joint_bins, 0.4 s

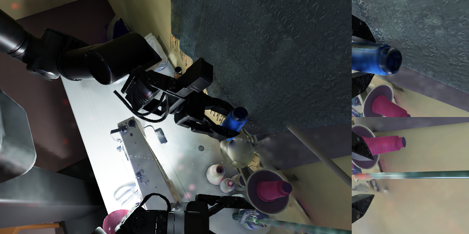R joints 40 -32 -1 -134 -34 4 -50, 372 -397 361, 83 -48 -28, -50 -86 0, 58. L joints -21 1 -46 -112 36 56 35, 464 -185 373, 71 -50 -49, -54 -84 8, 50. Camera 243 -290 862, 19 36 -92, 89 -46 0

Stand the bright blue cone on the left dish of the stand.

128 128 128 128 128 128 128 144 103 128 104 152 160 107 162 22
